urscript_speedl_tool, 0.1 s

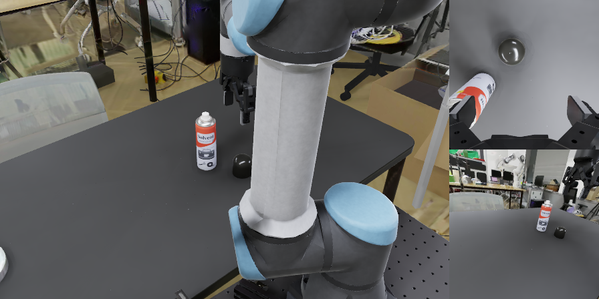R 28 567 935, 0 100 1, 40 1 -92, 85. Camera 776, 0 59 81, 100 0 0

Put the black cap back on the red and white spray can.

speedl(in_tool([0.030, -0.034, 0.107, 0.00, 0.00, 0.72]), a=5)
rq_move(0)
